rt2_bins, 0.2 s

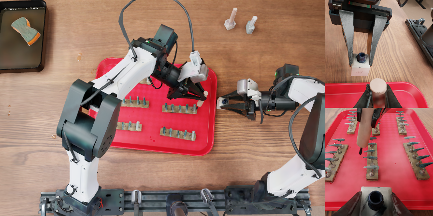R 277 -163 84, 14 91 -39, 98 -17 -4, 28. L 284 -82 135, -39 -81 -43, -91 27 32, 13. Camera 20 34 891, 29 -1 -96, -3 -100 0

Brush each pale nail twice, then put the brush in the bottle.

0 128 128 128 128 128 128 255 129 130 121 129 129 130 255
